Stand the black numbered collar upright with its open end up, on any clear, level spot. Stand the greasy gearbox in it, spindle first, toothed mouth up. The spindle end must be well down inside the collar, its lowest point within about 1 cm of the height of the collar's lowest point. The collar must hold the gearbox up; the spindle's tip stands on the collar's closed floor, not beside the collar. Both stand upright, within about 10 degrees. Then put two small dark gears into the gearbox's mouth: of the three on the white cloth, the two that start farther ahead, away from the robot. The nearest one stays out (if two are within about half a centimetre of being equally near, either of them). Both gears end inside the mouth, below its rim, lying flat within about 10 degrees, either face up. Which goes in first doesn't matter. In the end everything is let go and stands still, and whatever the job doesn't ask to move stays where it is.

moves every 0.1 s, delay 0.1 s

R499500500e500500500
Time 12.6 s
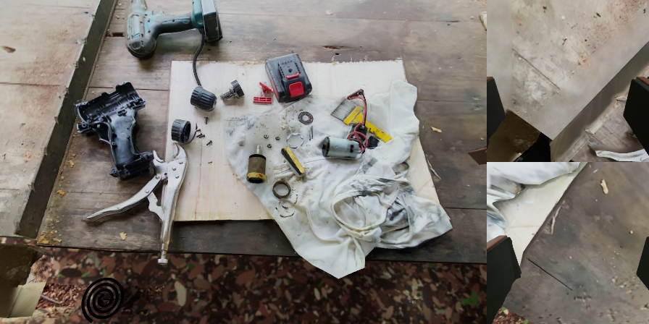C566 R607613310499597525576484563072e644587241 L383610306500596528575482564072e414592239

R500503501499502500500e500500500
R497504503499504502500e498501501
R493505505499505504500e496501502
R490506507499508505500e494501503
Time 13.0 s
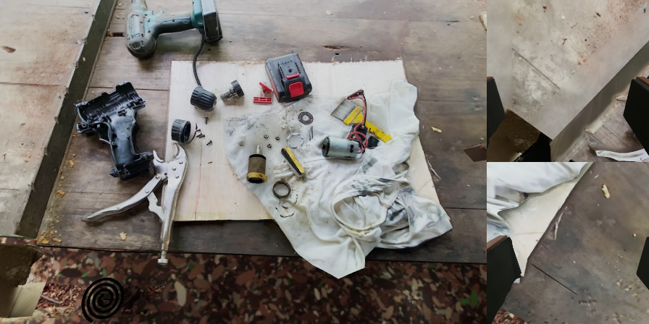C566 R604614312496597525581488558072e642588242 L383610306500596528575482564072e414592239

R487507508498510506500e492502504
R483508509498511507500e490502506
R480508511498512508500e489502506
R477509511497513509500e487502507
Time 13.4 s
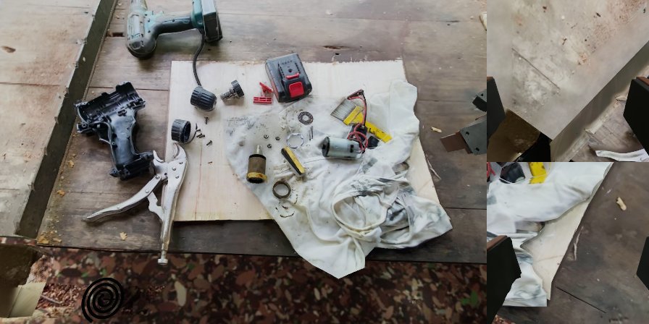C566 R596616316489597524589499545072e638589244 L383610306500596528575482564072e414592239

R474510512496515509500e485502508
R472509513495516510500e484501509
R469509514495516510500e483500510
R466510514494517510500e482500510
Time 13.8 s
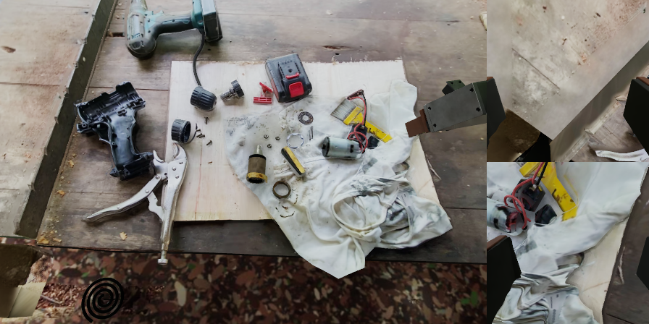C566 R581620322477595521597519517072e630589248 L383610306500596528575482564072e414592239

R464509513493518511500e481500510
R462509513493519511500e480499510
R460509512492519511500e479498510
R459508511490519510500e478497511
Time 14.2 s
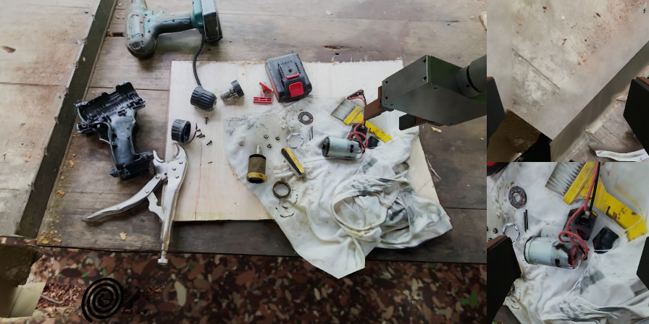C566 R565622327467592520593535489072e621589252 L383610306499596528575482564072e414592239

R457507510490519510500e477496512
R456506509490519510500e477496511
R456507508489518509500e477494511
R455506507488518508500e477493512
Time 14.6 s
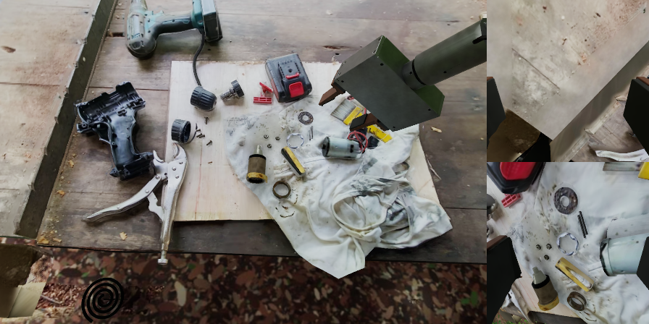C566 R545624332457589516577546455072e611587257 L383610306499596528575482564072e414592239

R455505505488518508500e477492511
R456505504488518507500e477492509
R457505502488518506500e477491509
R458503502488517506500e478491509
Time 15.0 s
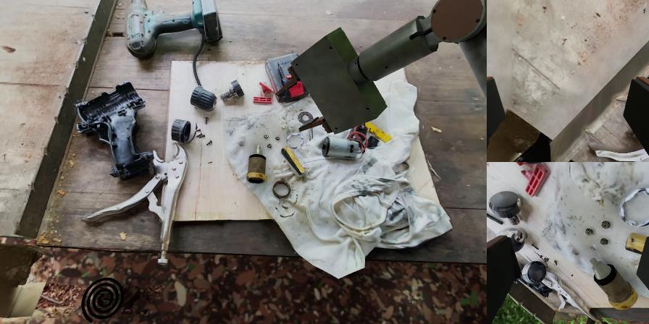C566 R521625334449585513549541423072e599583261 L383610306499596528575482564072e414592239

R460504500488516505500e478490509
R463504499489515504500e480490508
R465503499489514504500e481490507
R467503498489514503500e481489507
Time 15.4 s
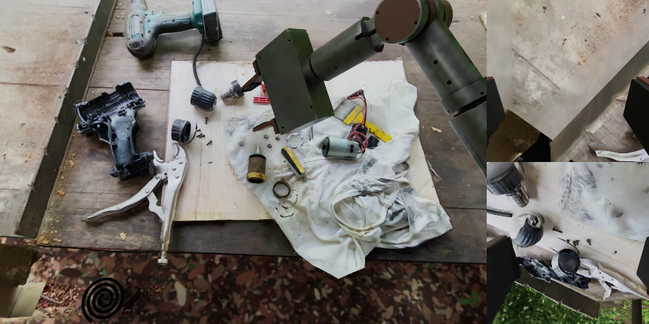C566 R503625334444582511523528407072e589579264 L383610306499596528575482564072e414592239

R469503497490514502500e482490506
R472504497491513502500e484490504
R475504497492511501500e485491504
R478504497492510501500e486491504
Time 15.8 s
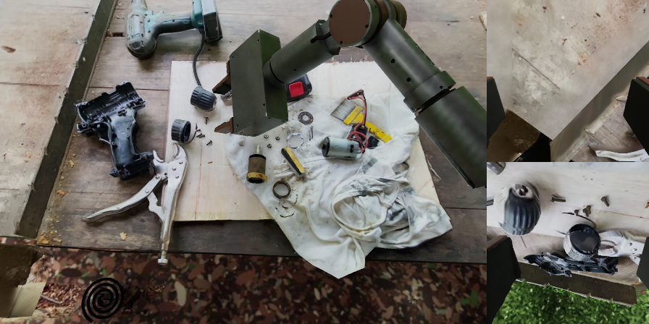C566 R490625332443581511504516401072e582575266 L383610306499596528575482564072e414592239

R481503497493510501500e488492503
R485504497494508500500e490493502
R488504497495507500500e492494502
R491504498496506500500e494495502
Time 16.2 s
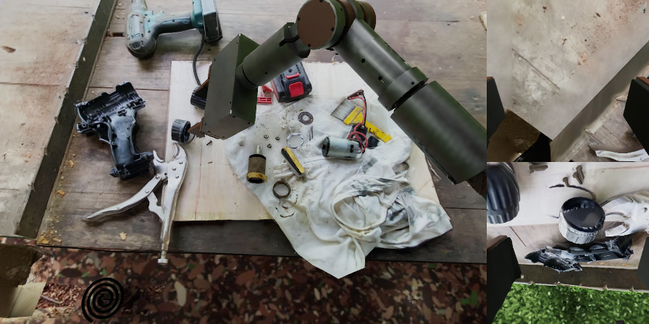C566 R480624331442581510489504401072e576571267 L383610306499596528575482564072e414592239

R494505499497504499500e495496501
R497505499498503499500e497497501
R500504500e500499500
R504505500e501500500
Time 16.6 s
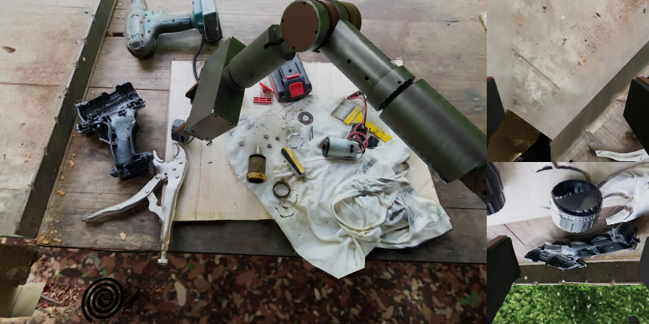C566 R476624330442581510482500402072e573570268 L383610306499596528575482564072e414592239

R505505500
R505506500
R505506500
R505505501
R504503501
R502502500
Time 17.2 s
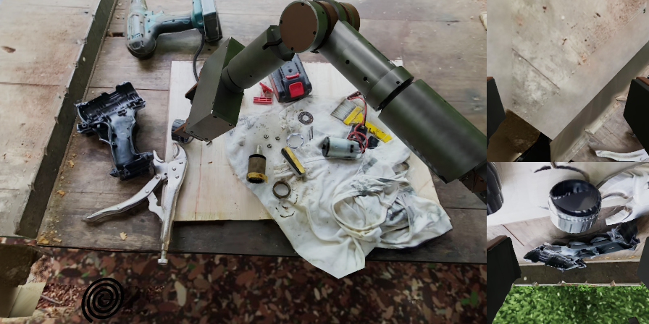C566 R476625330442581510482500402072e573570268 L383610306499596528575482564072e414592239

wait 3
R499506500500502500500
R498511500
R498513499500502500500
R497513500500503500500
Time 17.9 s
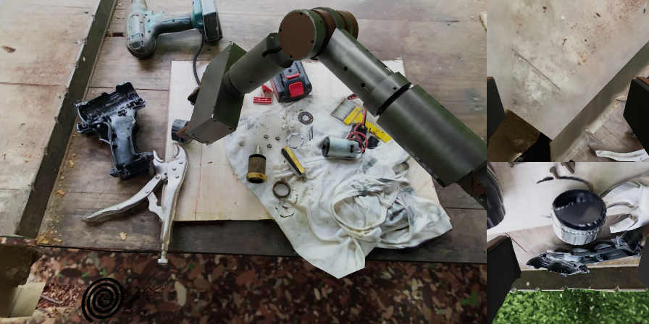C566 R476629331443581512479500402072e573570267 L383610306499596528575482564072e414592239

R497512499499502499495
R497512499499502499495
R496512500500503500500
R496512500
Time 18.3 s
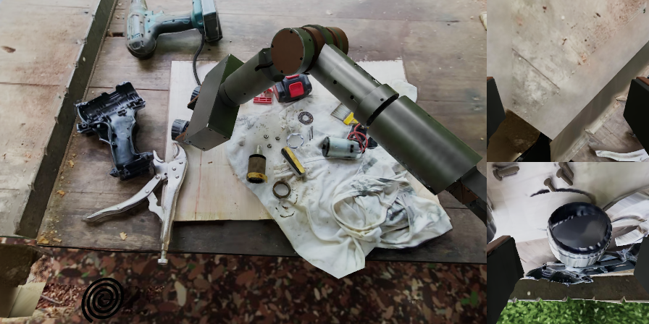C566 R475634331444582514476500403068e571571266 L383610306499596528575482564072e414592239

R497513500
R496512500500501500500
R496511500
R496512500
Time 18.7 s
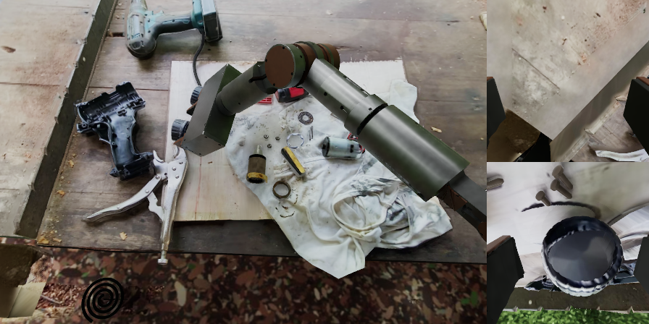C566 R474639331444582515474500403068e568570265 L383610306499596528575482564072e414592239

R497506500500500500493
R499501499500500500493
R500500500500500500486
R500500500500500500486
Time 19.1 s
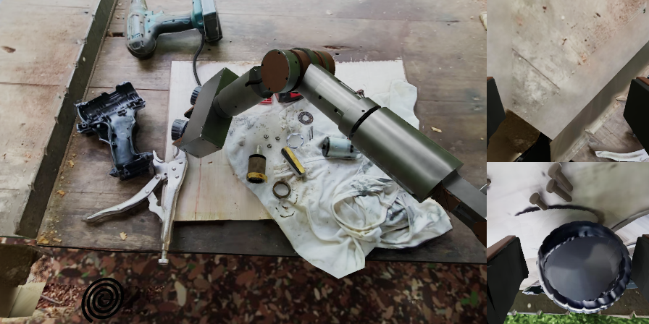C566 R472641331444581515474500404054e567569265 L383610306499596528575482564072e414592239

R500500500500500500486
R500500500500500500486
R500500501500500500486
R500500500500500500493
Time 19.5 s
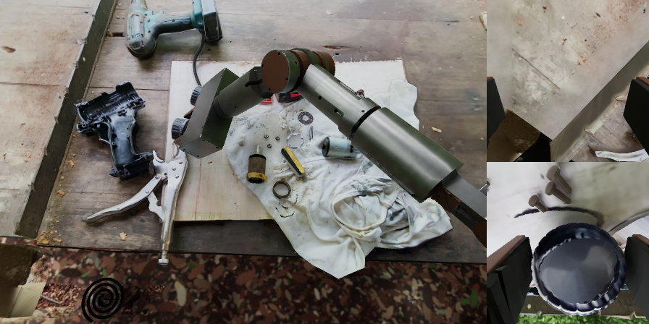C566 R472641331444581515474500404052e567569265 L383610306499596528575482564072e414592239

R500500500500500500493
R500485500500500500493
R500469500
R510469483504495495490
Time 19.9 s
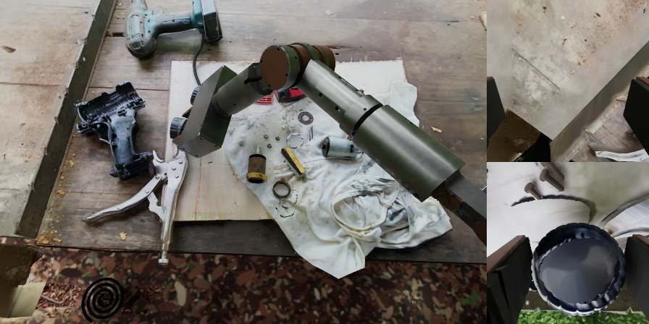C566 R472637330444582514474499403052e569570265 L383610306499596528575482564072e414592239

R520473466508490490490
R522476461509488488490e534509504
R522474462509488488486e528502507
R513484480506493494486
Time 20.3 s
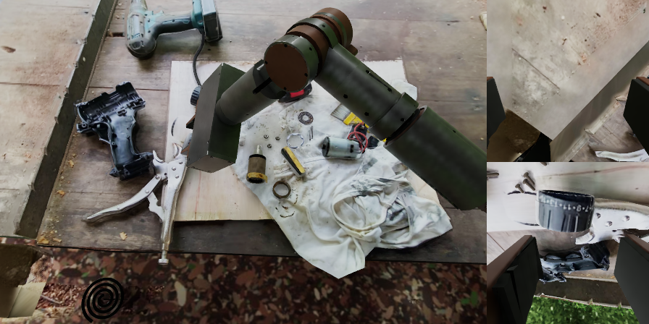C566 R480624315454587516490513401042e579574266 L383610306499596528575482564072e414592239

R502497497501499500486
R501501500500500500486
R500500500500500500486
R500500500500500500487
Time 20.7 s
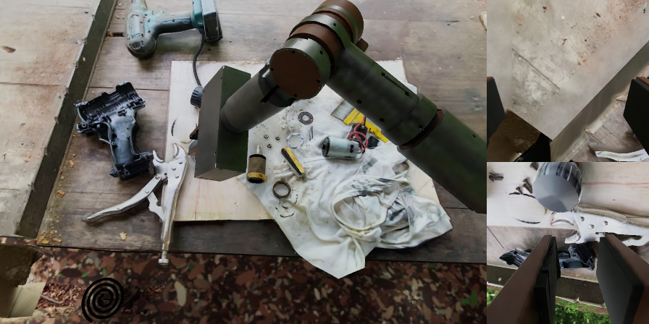C566 R482621313456588517494516402017e582575266 L383610306499596528575482564072e414592239

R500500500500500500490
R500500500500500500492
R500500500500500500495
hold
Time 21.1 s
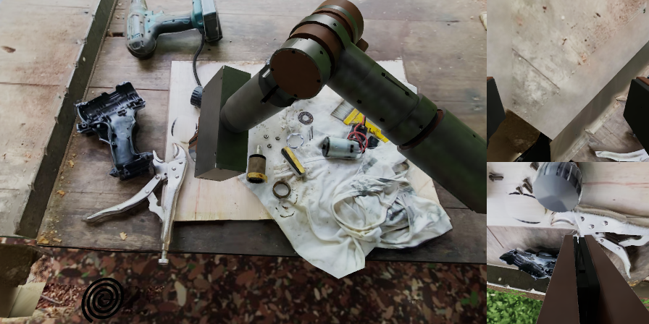C566 R482621313456588517494516402000e582575266 L383610306499596528575482564072e414592239

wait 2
R502504503499501503540
R503507505497502506540
R503506503498501503540
R503506503498501503527
